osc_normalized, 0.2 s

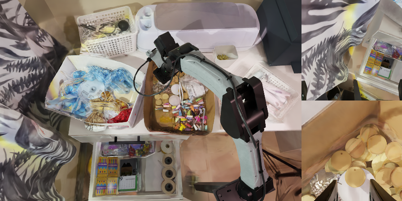R 519 -207 55, 31 10 -95, 38 -92 3, 35. L 275 361 316, 48 1 -88, 3 -100 0, 98. Camera 147 -10 776, 36 -14 -92, -36 -93 0

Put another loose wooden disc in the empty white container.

[0.002, 0.006, -0.034, 0.000, 0.000, 0.000, 0.31, 0.000, 0.000, 0.000, 0.000, 0.000, 0.000, -1.00]
